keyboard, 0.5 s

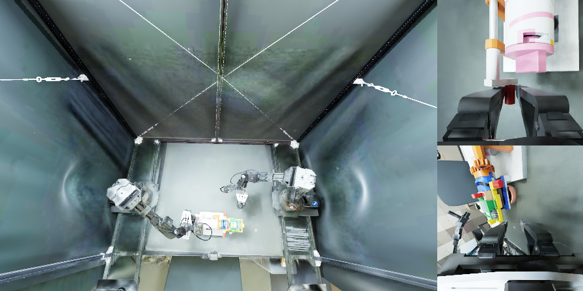R 165 1155 137, -13 67 -73, 19 74 64, 30. L -112 1172 79, 39 84 37, -4 42 -91, 13. Camera 1252, 3 90 43, 100 -3 0

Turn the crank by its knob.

L> w1 x13
